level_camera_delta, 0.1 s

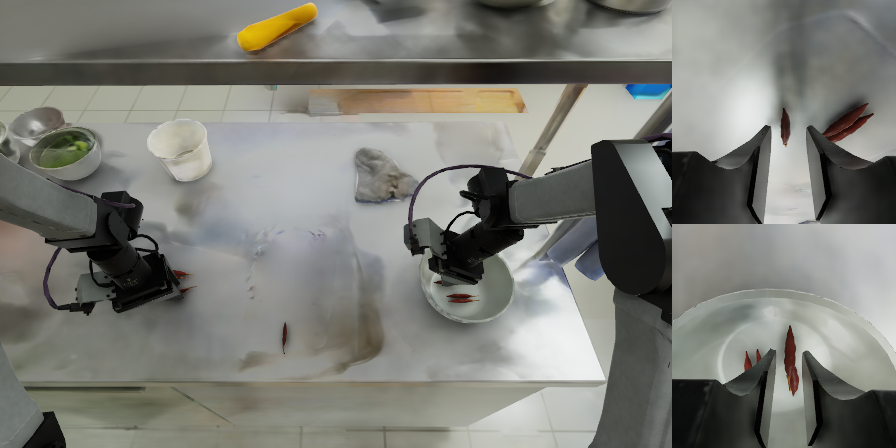R 210 660 341, -45 89 6, 9 -2 100, 21. L -331 684 325, 0 100 0, -42 0 91, 28. Camera 700, -1 82 58, 100 1 0

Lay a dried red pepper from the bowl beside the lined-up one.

R500500500500500500501 L500501498500500500501
